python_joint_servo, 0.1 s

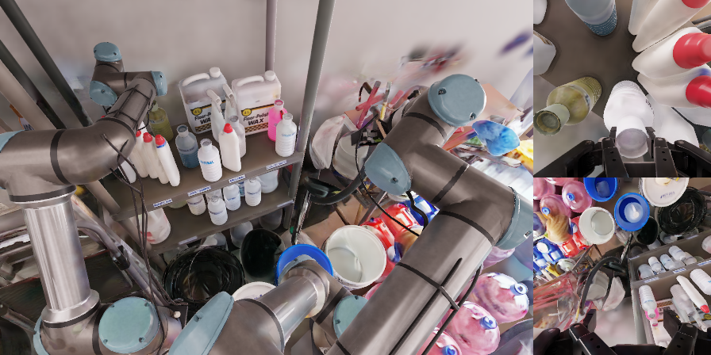R joints 45 -127 110 -94 -70 -42, 371 -318 526, 48 1 -87, -2 100 0, 88. L joints 94 -50 66 -113 -80 -55, 768 501 230, 10 18 -98, -87 50 0, 42. Camera -114 -35 1079, 57 -2 -82, -1 -100 2
right.servo_j([0.791, -2.219, 1.923, -1.641, -1.219, -0.731])
right.gripper.move(0.088)
left.servo_j([1.639, -0.865, 1.150, -1.978, -1.395, -0.967])
left.gripper.move(0.042)

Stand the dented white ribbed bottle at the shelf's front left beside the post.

left.servo_j([1.639, -0.868, 1.151, -1.976, -1.395, -0.966])
left.gripper.move(0.002)
